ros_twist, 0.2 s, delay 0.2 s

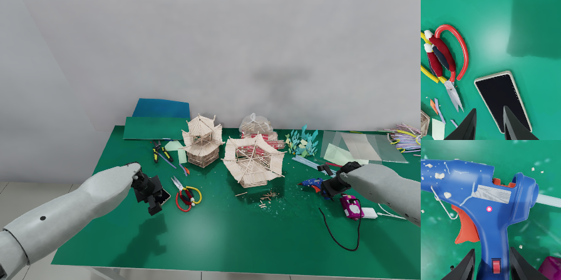R 635 -469 49, 15 5 -99, 33 -94 0, 35. L 581 283 122, 15 -17 -97, -44 87 -22, 27. Base. Camera 159 59 909, 69 0 -73, 0 -100 0

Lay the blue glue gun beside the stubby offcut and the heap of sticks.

right_twist: {linear: {x: -0.029, y: 0.090, z: 0.000}, angular: {x: 0.04, y: -0.02, z: 0.49}}
right_gripper: {position: 0.000}
left_twist: {linear: {x: 0.000, y: 0.000, z: 0.000}, angular: {x: 0.00, y: 0.00, z: 0.00}}
left_gripper: {position: 0.028}
cmd_vel: {linear: {x: 0.000, y: 0.000}, angular: {z: 0.00}}
